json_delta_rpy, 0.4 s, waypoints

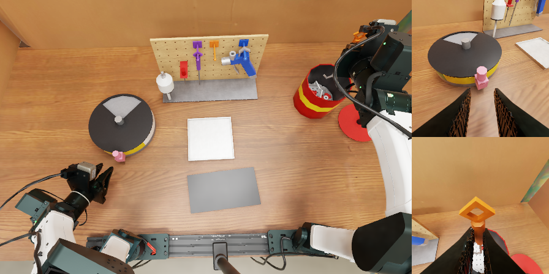R 472 -355 301, 89 -19 -42, -18 -98 6, 13. L 223 337 99, 83 -33 -46, -35 -94 4, 32. Camera 68 26 801, 34 0 -94, -3 -100 -1

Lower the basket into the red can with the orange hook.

{"right": {"position": {"x": 3.2, "y": 157.4, "z": -70.4}, "rotation": {"roll": 0.6, "pitch": 1.8, "yaw": 3.6}, "grip": 0.00}, "left": {"position": {"x": 0.0, "y": -0.1, "z": -0.1}, "rotation": {"roll": -0.1, "pitch": 0.0, "yaw": 0.0}, "grip": 0.34}}
